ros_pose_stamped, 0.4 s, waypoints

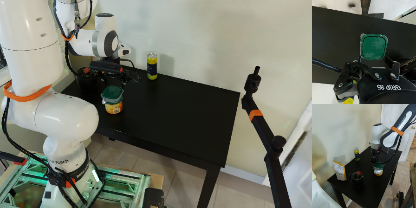R 460 22 111, -1 0 -100, 5 100 0, 88. Camera -369 -355 792, 73 15 -66, 21 -98 1
pose: {position: {x: 0.4600, y: 0.0216, z: 0.1114}, orientation: {x: -0.027, y: -1.000, z: 0.001, w: 0.006}}
gripper: {position: 0.0875}

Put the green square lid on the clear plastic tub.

pose: {position: {x: 0.4700, y: 0.0211, z: 0.1781}, orientation: {x: -0.028, y: -1.000, z: 0.000, w: 0.003}}
gripper: {position: 0.0876}
